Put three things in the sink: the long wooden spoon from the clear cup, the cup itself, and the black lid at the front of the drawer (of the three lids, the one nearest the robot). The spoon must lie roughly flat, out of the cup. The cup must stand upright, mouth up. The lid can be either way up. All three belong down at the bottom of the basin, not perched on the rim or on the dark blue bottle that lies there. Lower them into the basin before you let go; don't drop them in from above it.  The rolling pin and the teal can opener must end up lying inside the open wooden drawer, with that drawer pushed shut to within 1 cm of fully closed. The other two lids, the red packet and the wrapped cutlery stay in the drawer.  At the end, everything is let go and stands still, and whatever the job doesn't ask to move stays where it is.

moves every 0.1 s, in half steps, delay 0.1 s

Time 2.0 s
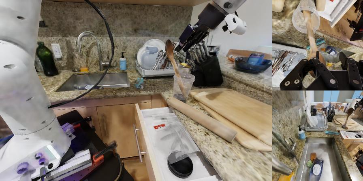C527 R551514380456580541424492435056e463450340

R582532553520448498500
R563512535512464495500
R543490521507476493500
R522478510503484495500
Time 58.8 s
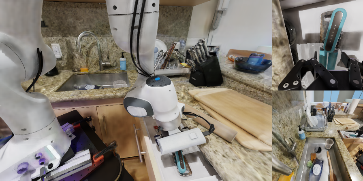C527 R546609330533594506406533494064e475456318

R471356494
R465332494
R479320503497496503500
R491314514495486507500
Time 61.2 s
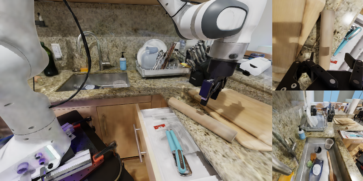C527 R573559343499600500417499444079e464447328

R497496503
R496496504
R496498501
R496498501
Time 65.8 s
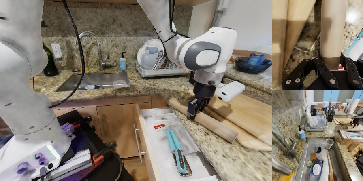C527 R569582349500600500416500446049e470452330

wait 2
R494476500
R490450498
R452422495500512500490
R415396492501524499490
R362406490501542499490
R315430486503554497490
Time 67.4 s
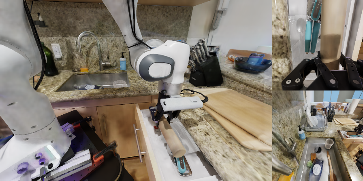C527 R531593346497600498402496482049e456442330

R494560508505504493490
R494544508505504493490
R494534508505504493490
R494532508505504493490
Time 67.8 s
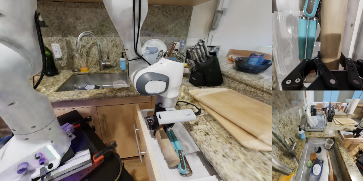C527 R529605345496600498402496482049e465448332

R495528510505504493490
R498528510505504493490
R501514510505504493490
R505502512505504493490
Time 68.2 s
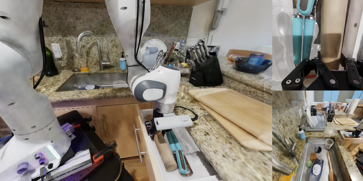C527 R528611345496600498402496482049e469451333

R505496512505504493490
R505496512505504493490
R505496512505504493490
R504496510505504493490
R501496510503504495490
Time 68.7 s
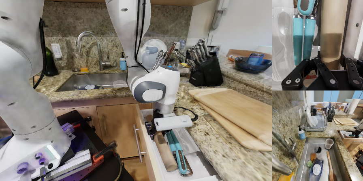C527 R529612345498600499402498482049e470452333

R497498508
R494498505
R493498504
R493498501
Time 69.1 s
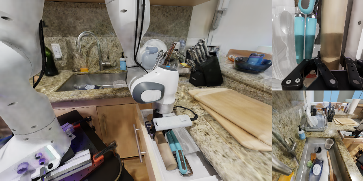C527 R529612346500600500401500484049e470452333

R493496501
R494496500
R494496500
R494496500
R494496500
R496496498
R496496498
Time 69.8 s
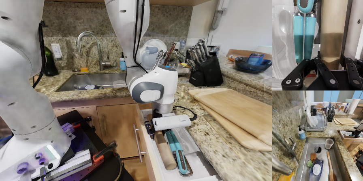C527 R529612347500600500401500484049e469452333

R499496499
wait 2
R501498499
R501496499
R501496499
R501496499
R501496499500500500514
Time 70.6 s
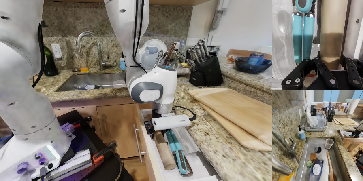C527 R528612347500600500401500484049e469451333

R501496499500500500512
R501494499500500500512
R500496497500500500505
R495476497
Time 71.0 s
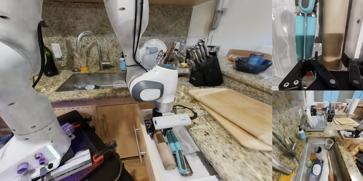C527 R529610347501600500401501484061e468450333

R497456497
R497416497
R497382497
R482366492500518500500
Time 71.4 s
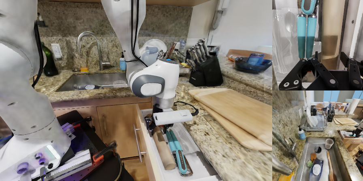C527 R529604347500600500401500484060e463447331

R464362487501534499500
R439390480501560499500
R421420474501578499500
R410454471501590499500
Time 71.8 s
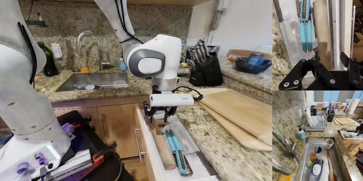C527 R525585346500600500400500503060e446438327

R407478471503594497500
R408490472503596497500
R412492474502598496500
R419498473502598493500
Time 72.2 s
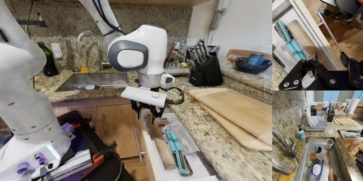C527 R511581342498600501412498548060e431434324

R425504473502598490500
R435526475502594490500
R442546477502592490500
R463582482500576492500
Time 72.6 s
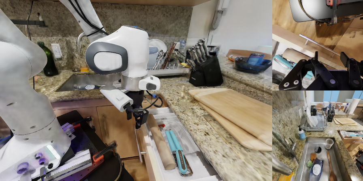C527 R498583338499600501445498584060e422433322

R481610488499560493500
R497636494499546496500
R508654500500536500500
R529642506501524499500
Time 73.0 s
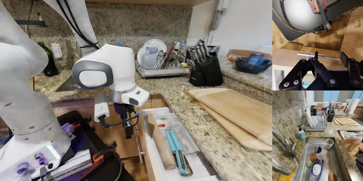C527 R492594336504600501474500597060e432434324

R546626510502516496500
R571590514502510493500
R587562516502504487500
R607540520502502485500
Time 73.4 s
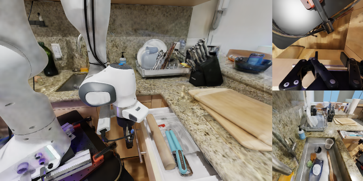C527 R495608336505600501484500599060e455442328

R619528522504500480500
R626524524504500478500
R647520527506498473500
R659520527505498469500
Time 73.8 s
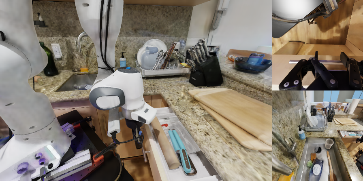C527 R505610338511599502484500599060e462446330

R661520527506498468500
R661520527506498465500
R659520527505498463500
R656520527505498461500
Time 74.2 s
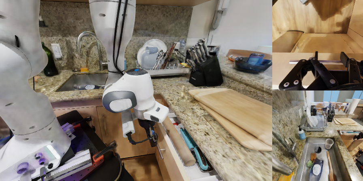C527 R523610341523597504485500599060e469451331

R653520527507498459500
R636520523505498463500e575578506
R621520521505498469500
R600520518503496479500
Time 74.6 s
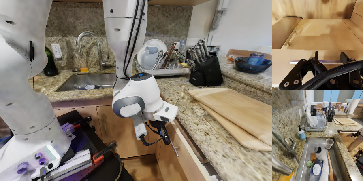C527 R539610344538592506485500599060e476457332

R583520514502496485500
R573518513501496489500
R567518512502498490500
R566518511500498492500
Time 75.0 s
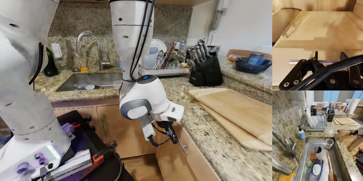C527 R548611345543590507485500599060e479461332

R566518511502498493500
R566518511500498494500
R566518511500498494500
R555518510
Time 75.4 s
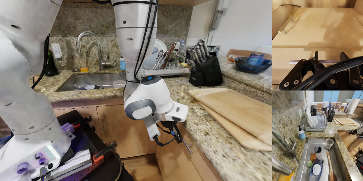C527 R553611346544589507485499599060e480462332

R546516507500498494500
R545514508500498494500
R544512507502498493500
R544510507500498492500
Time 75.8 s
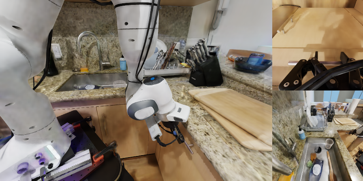C527 R554612346543590507485500599060e481463333

R544510507500498492500
R542508505500498492500
R539502505502500493500
R537496505502500493500
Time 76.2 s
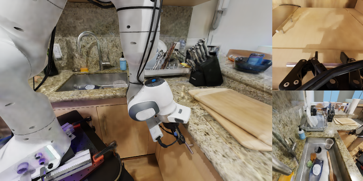C527 R555614347543590507484500599060e482465333

R534492505500500492500
R534490505500500492500
R534490505500500492500
R511486501500500494500
R492482497500500497500
R458474492500500500500
R424466487500500506500
R393444483498500513509
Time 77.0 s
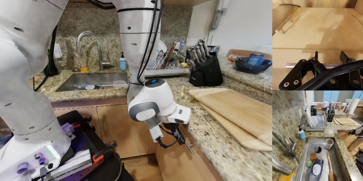C527 R555614346543590507484500599060e482464332

R371426479497500521509
R367402477496500528520
R368382479495498534513
R386386481494498529516
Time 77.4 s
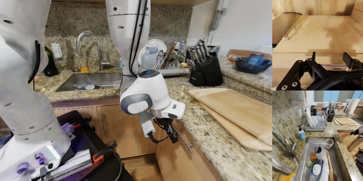C527 R543606345536593506485499599077e473455331

R402400483494498524506
R420436486496498517506
R437470489497498511500
R451492490498498507500
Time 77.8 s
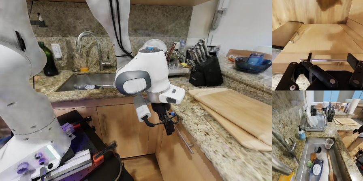C527 R535592344526596505484499599088e456442329

R461504489497498505500
R467508490
R471506491
R475502493
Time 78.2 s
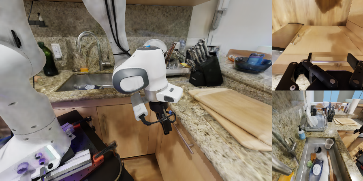C527 R532592343525597504484500599088e453441329

R485498495
R492496497
R499494499
hold
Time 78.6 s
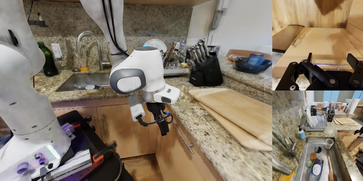C527 R529592342524597504484500599088e452440329

hold
hold
hold
hold
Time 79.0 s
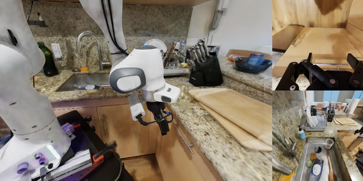C527 R529591342524597504484500599088e451440329

hold
hold
hold
hold
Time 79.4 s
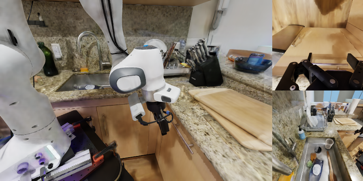C527 R529591342524597504484500599088e451440329

hold
hold
hold
hold
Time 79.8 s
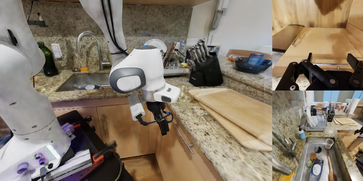C527 R529591342524597504484500599088e451440329

hold
hold
hold
hold
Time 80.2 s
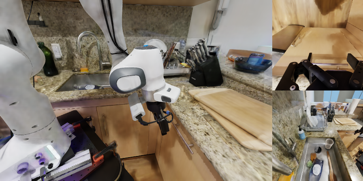C527 R529591342524597504483500599088e451440329

done
